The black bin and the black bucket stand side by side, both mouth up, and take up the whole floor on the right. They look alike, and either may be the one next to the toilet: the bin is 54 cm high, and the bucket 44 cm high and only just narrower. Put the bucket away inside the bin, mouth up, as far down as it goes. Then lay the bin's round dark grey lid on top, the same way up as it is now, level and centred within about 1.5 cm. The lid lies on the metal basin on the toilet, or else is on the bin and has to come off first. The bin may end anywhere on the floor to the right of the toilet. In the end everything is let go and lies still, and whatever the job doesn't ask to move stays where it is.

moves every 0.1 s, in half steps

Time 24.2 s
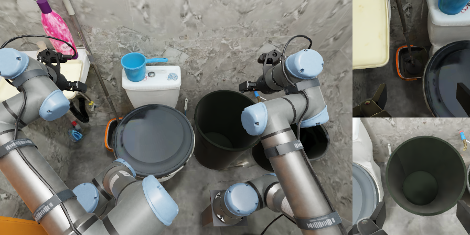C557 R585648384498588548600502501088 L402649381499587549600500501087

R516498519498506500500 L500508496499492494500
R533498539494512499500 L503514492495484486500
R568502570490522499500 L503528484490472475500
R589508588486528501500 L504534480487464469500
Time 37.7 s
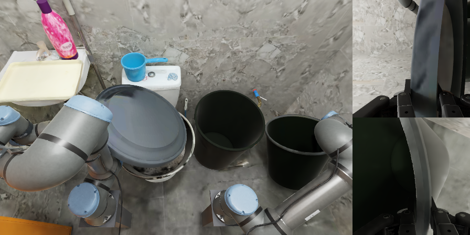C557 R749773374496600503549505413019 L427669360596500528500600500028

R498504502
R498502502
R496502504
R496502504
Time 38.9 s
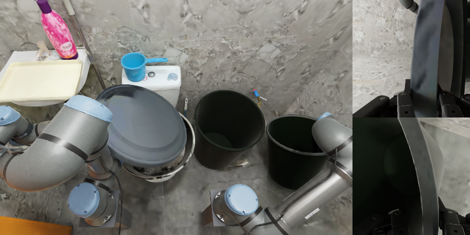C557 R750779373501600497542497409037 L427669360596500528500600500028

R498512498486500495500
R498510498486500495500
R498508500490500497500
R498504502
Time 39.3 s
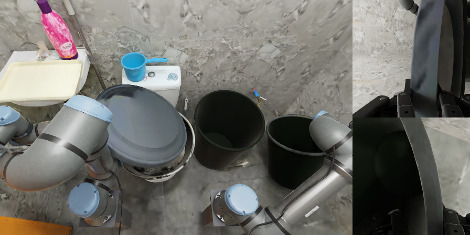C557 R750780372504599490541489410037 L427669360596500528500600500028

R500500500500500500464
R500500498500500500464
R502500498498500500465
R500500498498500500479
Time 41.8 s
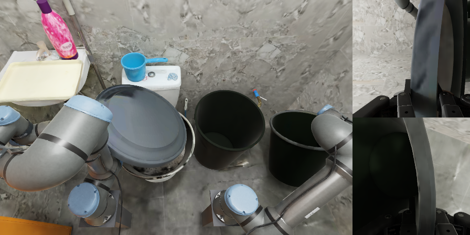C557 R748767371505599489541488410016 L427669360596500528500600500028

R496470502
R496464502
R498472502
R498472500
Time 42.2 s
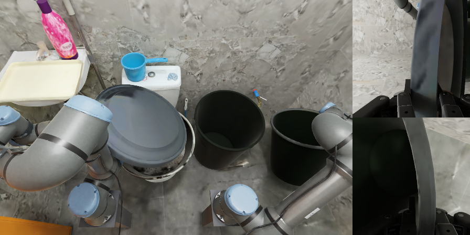C557 R747762371505599489541488410016 L427669360596500528500600500028

R498470500
R498474500
R500486502
R500494502
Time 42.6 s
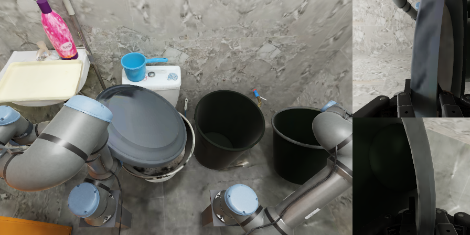C557 R747758371505599489541488410016 L427669360596500528500600500028

R500496502
R502496502
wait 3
R498484500
R496470500500498500490
R490450499502496500490
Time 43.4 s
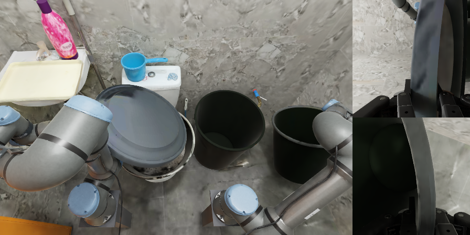C557 R747754371505599489542488410016 L427669360596500528500600500028

R486440497
R484420497502494500490
R482408495500494502490
R474390494502492502490
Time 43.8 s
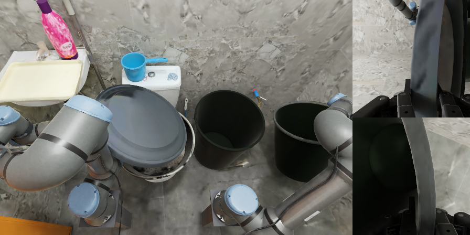C557 R744740370504599490545489411016 L427669360596500528500600500028

R468378493502492502490
R461368491504490500490
R453370488502490500490
R447372487502490500490
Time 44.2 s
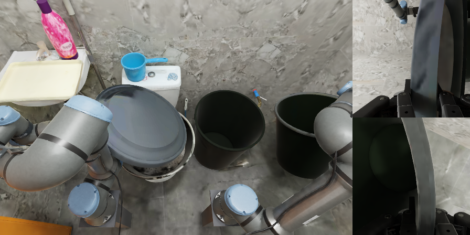C557 R736715369505600492550491414016 L427669360596500528500600500028

R441376487500490500490
R437378485500490502490
R435378484500488500490
R435378484500488500490
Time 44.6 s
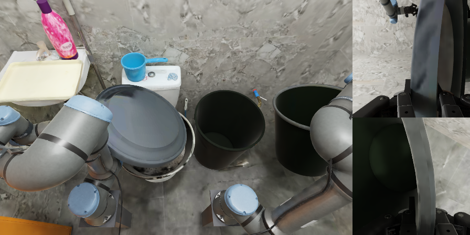C557 R725692366505600493556491417016 L427669360596500528500600500028

R435376486502488500490
R435376484502490502490
R437374487502490500490
R437376485500490500490
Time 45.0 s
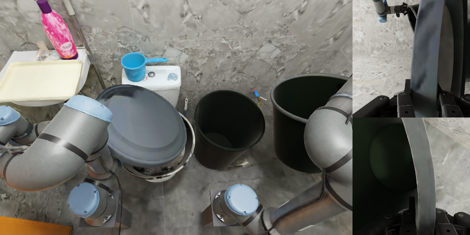C557 R713669363505600494561492421016 L427669360596500528500600500028

R437378485500488500490
R433380488500488500490
R428380496502488500490
R417390509502488502490
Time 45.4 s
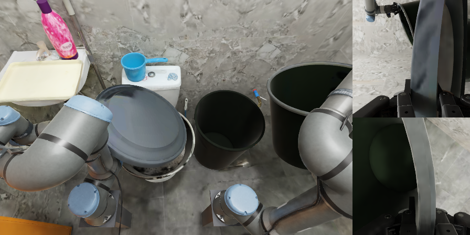C557 R700647362505600494567493426016 L427669360596500528500600500028

R408398518502486502490
R399420534500486502490
R398432544500486500490
R395456557502488500490
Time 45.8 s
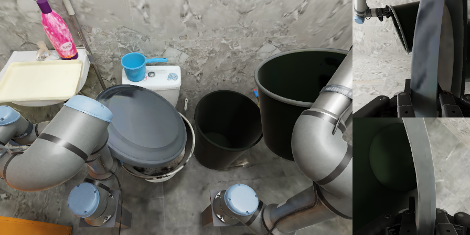C557 R681632368505600495573493432016 L427669360596500528500600500028

R394468565502488500490
R395490573502490502490
R397500578500488502490
R399508580502490502490
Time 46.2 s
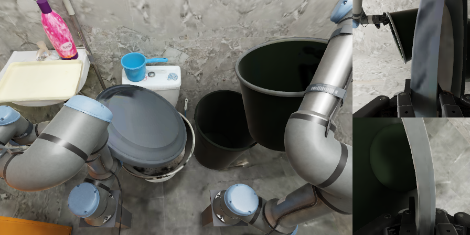C557 R662629381504600497578495437016 L427669360596500528500600500028

R399510582502490502490
R399514584502490502490
R399514584500488502490
R405518578500490502490
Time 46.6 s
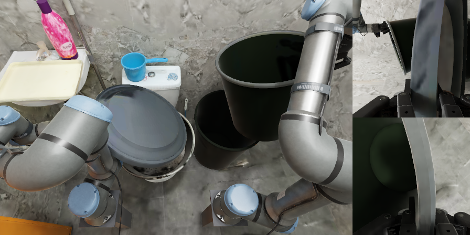C557 R643631396503600498582496443016 L427669360596500528500600500028

R411520575500492502490
R418528569502494502490
R422532568500494502490
R433532557500494502490
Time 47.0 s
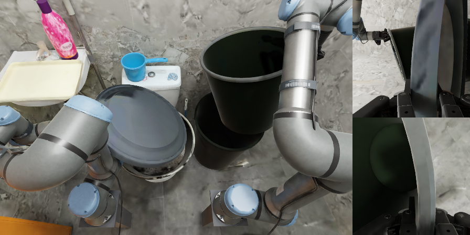C557 R628635408502600499584498446016 L427669360596500528500600500028

R443528551
R457524538500496500490
R465520531
R483514517
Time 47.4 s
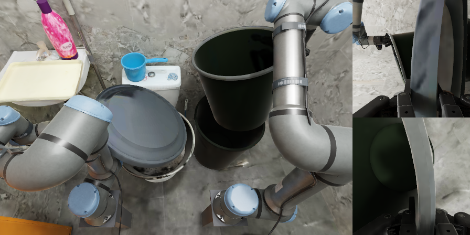C557 R620638415502600499586498448016 L427669360596500528500600500028

R495508510
R502506502
R502506502
R502504502
R502504502
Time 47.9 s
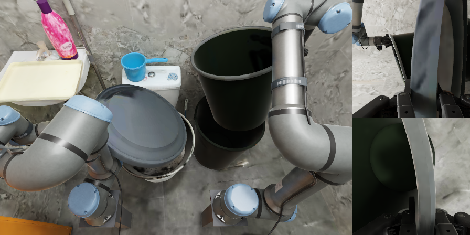C557 R620639415502600499586498448016 L427669360596500528500600500028

hold
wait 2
R502518500502500502490
R504536500
R506566497
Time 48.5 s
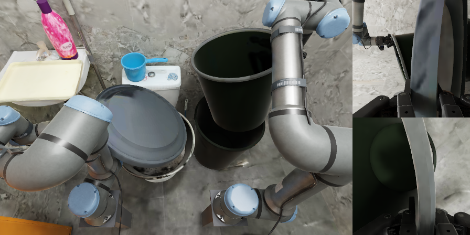C557 R620644416501600499586499448016 L427669360596500528500600500028

R508582497502500502490
R511602493
R512608495504500504490
R515618493504500504490
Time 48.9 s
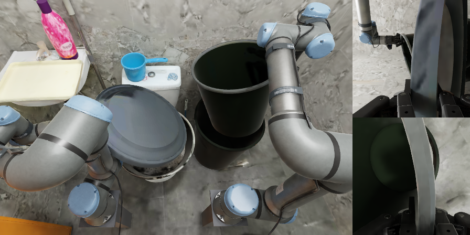C557 R623663415499600500586501448017 L427669360596500528500600500028

R515622493503500506490
R515622491503500506490
R517622491503500506490
R519622494503500506490
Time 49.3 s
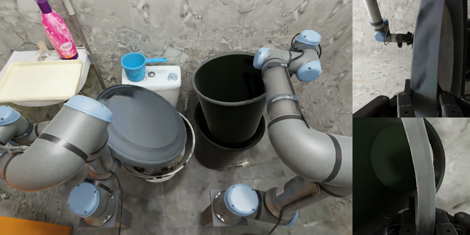C557 R626686414496600503585505448017 L427669360596500528500600500028

R521622492503500506490
R521622490503500508490
R521622490503500508490
R519614490503500506490
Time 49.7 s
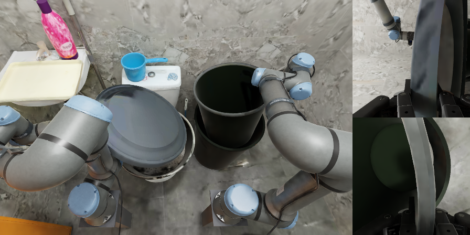C557 R630708412491599505585510448017 L427669360596500528500600500028

R519604490504500504490
R517596489504500504490
R517596489501498506490
R515594489
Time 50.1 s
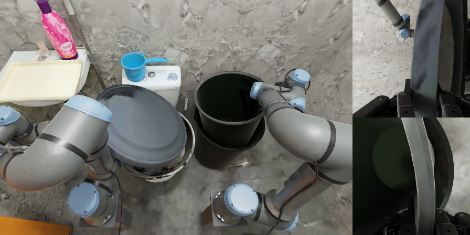C557 R633726410488599507585514449018 L427669360596500528500600500028

R517594487502500504490
R515584489
R515576489
R513570491
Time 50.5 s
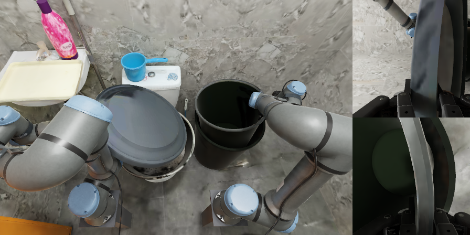C557 R636741409487599508585515449017 L427669360596500528500600500028

R513572487
R513566489498500498490
R511564489
R511554491496500496490
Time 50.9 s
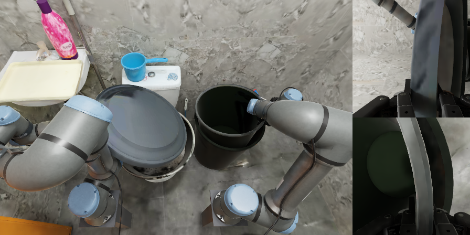C557 R639753407488599508585514449016 L427669360596500528500600500028

R509550489
R509544491496500496490
R509544491496500496490
R509542491494500496490
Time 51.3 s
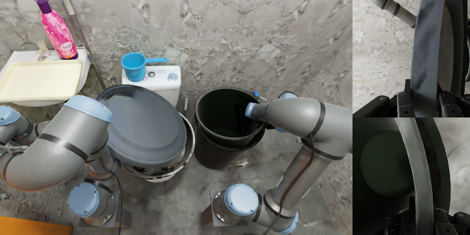C557 R641761406491599506585511449016 L427669360596500528500600500028

R507540491494500496490
R502526494
R500512496
R502504496500500500517
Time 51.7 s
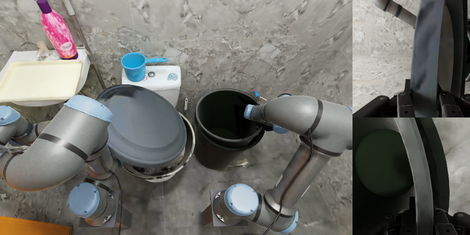C557 R642765405493600505585508449015 L427669360596500528500600500028

R507502493500500500517
R509502493500500502517
R507502491498500502508
R505502492
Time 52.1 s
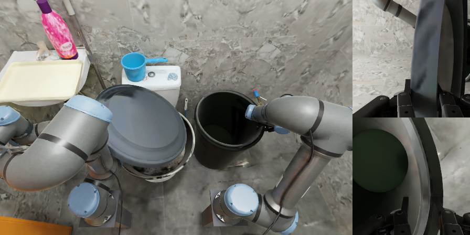C557 R643765405492600505585509449032 L427669360596500528500600500028

R501504494
R498504496
R498504496
R498504496
R498504496
R498502496
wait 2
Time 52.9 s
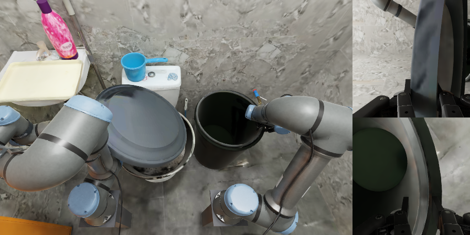C557 R643765404492600504585509449032 L427669360596500528500600500028

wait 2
R497476510500506500500
R495452518500510500500
R488428549500524498500
R482424569500534498500
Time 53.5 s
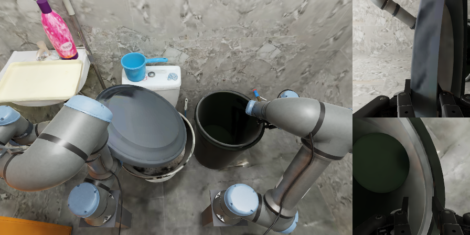C557 R642757409493600504580508440032 L427669360596500528500600500028

R471446606498556498500
R465470628496568500500
R459490647496578500500
R457492649494580499500
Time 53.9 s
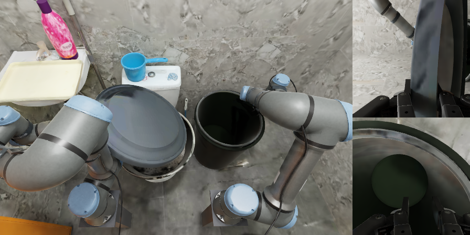C557 R635751432496600504547506412032 L427669360596500528500600500028

R457492649494582498506
R457492651494582498506
R457492647496580498507
R458492645496578500500
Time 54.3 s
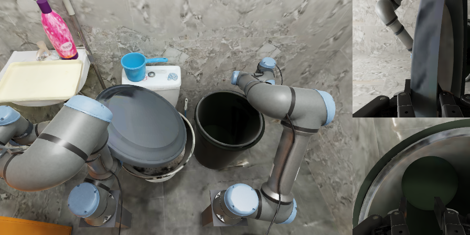C557 R627749460499600502496502400038 L427669360596500528500600500028

R464508623496566500500
R469524610496556500500
R477540580496540498500
R481542565498530500500
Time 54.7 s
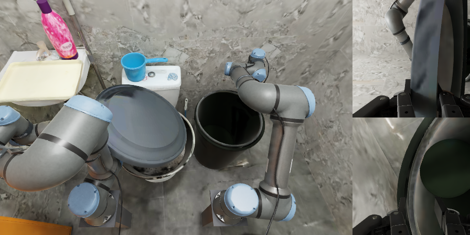C557 R622754479500600500463500407039 L427669360596500528500600500028

R491528533500514500500
R497512514500506500500
hold
hold
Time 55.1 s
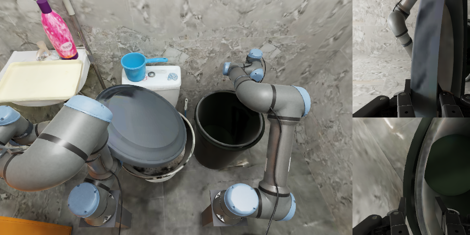C557 R621756482500600500459500409039 L427669360596500528500600500028

hold
hold
R500516502
R500534500
R500546500500500500493
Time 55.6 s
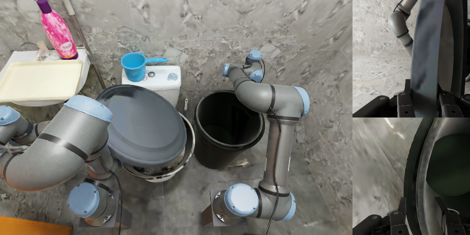C557 R621760482500600500459500409039 L427669360596500528500600500028

R502546498500502500493
R502538500500502500493
R500532500
R500518498
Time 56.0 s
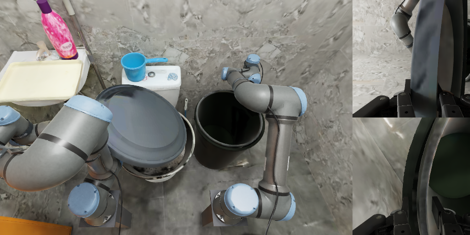C557 R621766482500600500458500409032 L427669360596500528500600500028

R500508498
R500502498500500500468
R502500500500500500468
R502500500500500500470
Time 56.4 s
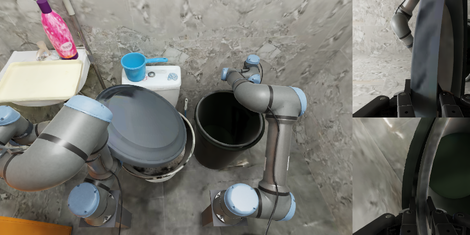C557 R621767482500600500458500409015 L427669360596500528500600500028

R500500500500500500485
R500500498500500500485
R500500500500500500485
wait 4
R500500500
hold
R500494500
R500486500
R500480500
R502474502
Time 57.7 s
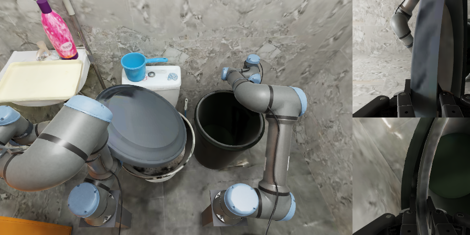C557 R621766481500600499458499409015 L427669360596500528500600500028

R501476510502498500490
R498480518502496500490
R498486522
R498496520502496500490
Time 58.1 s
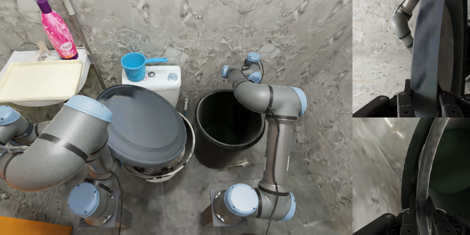C557 R621764483500600499460499408015 L427669360596500528500600500028

R499502514
R499506510
R499510506
R500514504
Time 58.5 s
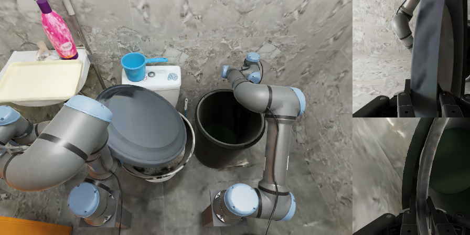C557 R621765484500600500461500408014 L427669360596500528500600500028

R500510504
R498508500
R498506500500500500514
R498506500500500500514
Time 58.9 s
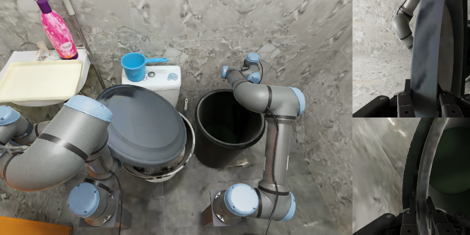C557 R621766485500600500461500408018 L427669360596500528500600500028

R498504500500500500514
R500502500500500500506
hold
hold
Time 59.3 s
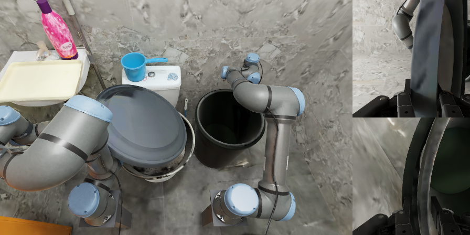C557 R621766485500600500461500408028 L427669360596500528500600500028

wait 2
R500488500
R500476500
R500464500
R500460502
R500474500500500500472
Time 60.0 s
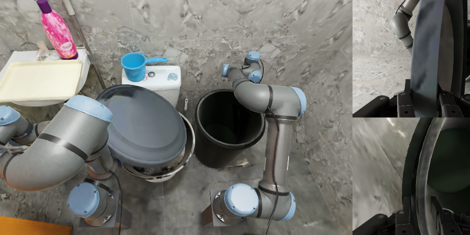C557 R621762484500600499461499408028 L427669360596500528500600500028

R498486498500500500472
R496496496500500500473
R495496494502500500489
R496500498
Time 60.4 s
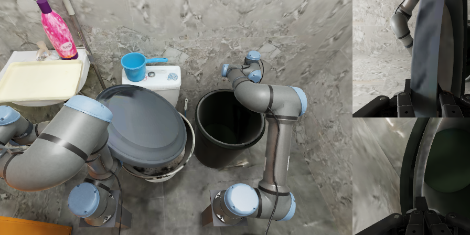C557 R620761483500600500461499408000 L427669360596500528500600500028

R498502500
R500506502
R500510500
R500512498
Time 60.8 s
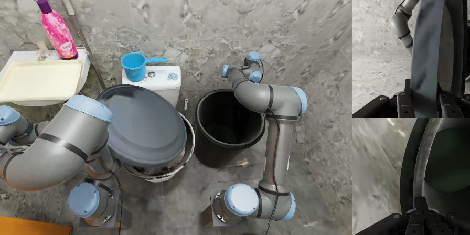C557 R620762484500600500461500408000 L427669360596500528500600500028

R500512498
R500514498
R498514498
R498514498
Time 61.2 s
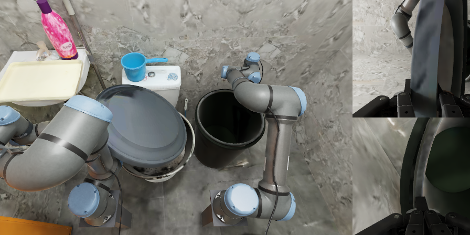C557 R620764484500600501461500408000 L427669360596500528500600500028

R500516498
R500512498
R500508498
R498508496
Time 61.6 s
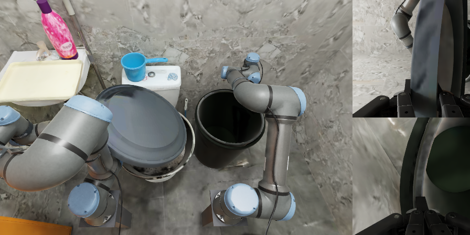C557 R620764484500600501461501408000 L427669360596500528500600500028

R498508496
R498508496
R500508496
R500508496
R498508496
R498508496
R500508496
R500508496
R498508496
R498508496
R500500496
R500492496
R500488496
R498484498
R498480500500500500536
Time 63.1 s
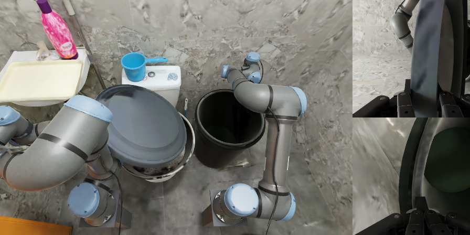C557 R620763483500600500461500408001 L427669360596500528500600500028

R498480500500500500536
R500486502500500500535
R500492502500500500522
R500508502500500500511
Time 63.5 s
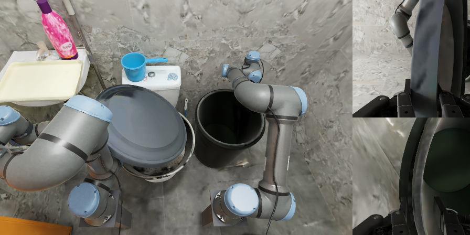C557 R620761483500600500461499408036 L427669360596500528500600500028

R500522500
R500530500
R500530498
R499520494
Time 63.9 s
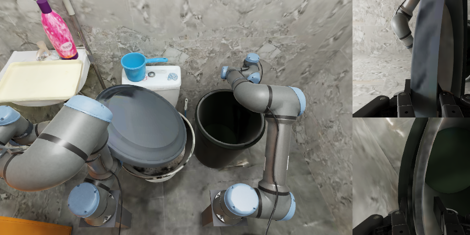C557 R620766483500600500461500408036 L427669360596500528500600500028

R499510490
R499502486
R499494490
R499494490
